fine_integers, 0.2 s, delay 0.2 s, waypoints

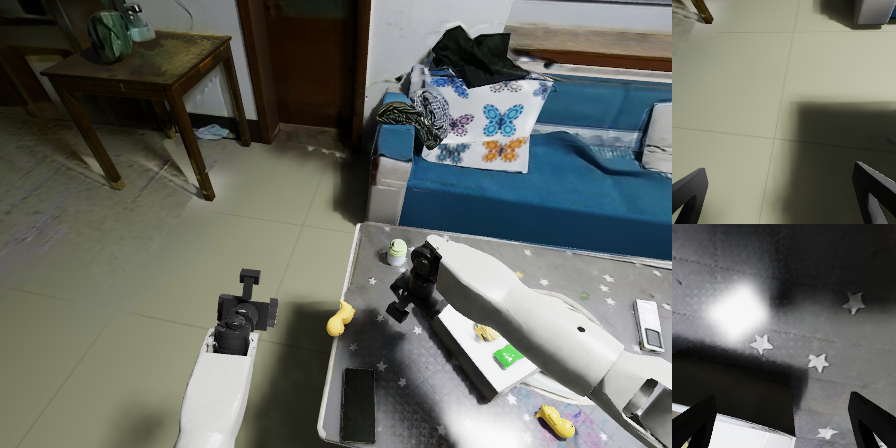R 586 -134 109, 0 0 -100, 71 70 -1, 79. L 596 275 116, 77 7 -64, -3 -99 -15, 89. Base. Camera 158 61 856, 69 1 -72, 1 -100 0
58638,-13386,10900,-12178,-28941,75,7926,59577,27533,11551,-27338,1375,-12788,8913,0,0,0

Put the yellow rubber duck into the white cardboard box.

58617,-7206,10267,-11522,-29188,16,8012,59593,27531,11573,-27335,1375,-12795,8913,-22,-2,-4
